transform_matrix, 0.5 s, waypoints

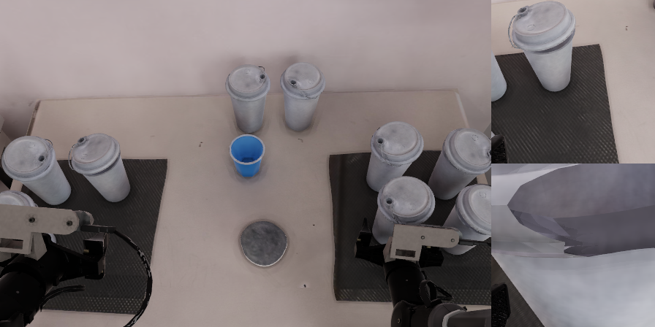R 327 -262 53, 89 -10 -45, -12 -99 -2, 93. L 250 251 239, 76 -10 -65, -12 -99 1, 93. Camera -2 -14 848, 52 2 -86, -1 -100 -3
right matrix: 0.448 -0.123 0.885 0.327 -0.073 -0.992 -0.101 -0.262 0.891 -0.019 -0.454 0.053; gripper: 0.093
left matrix: 0.645 -0.119 0.755 0.250 -0.072 -0.993 -0.095 0.251 0.761 0.007 -0.649 0.239; gripper: 0.093

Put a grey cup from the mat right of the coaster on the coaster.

right matrix: 0.380 -0.156 0.912 0.335 -0.088 -0.987 -0.132 -0.267 0.921 -0.030 -0.389 0.069
